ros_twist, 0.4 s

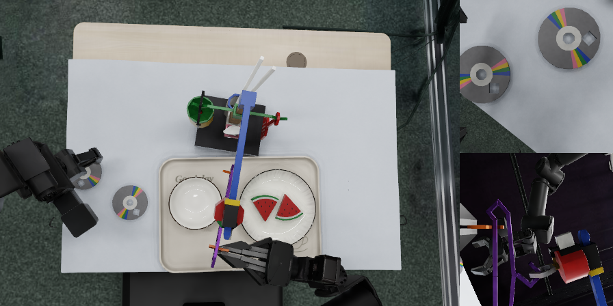R 154 -35 185, 27 95 18, 94 -21 -28, 4. L 299 285 50, -1 0 -100, -57 82 1, 100. Camera 298 16 867, 6 -8 -100, 1 -100 8

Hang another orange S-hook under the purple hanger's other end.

right_twist: {linear: {x: -0.040, y: 0.000, z: -0.003}, angular: {x: 0.00, y: 0.00, z: 0.00}}
right_gripper: {position: 0.000}
left_twist: {linear: {x: 0.000, y: 0.000, z: 0.000}, angular: {x: 0.00, y: 0.00, z: 0.00}}
left_gripper: {position: 0.100}
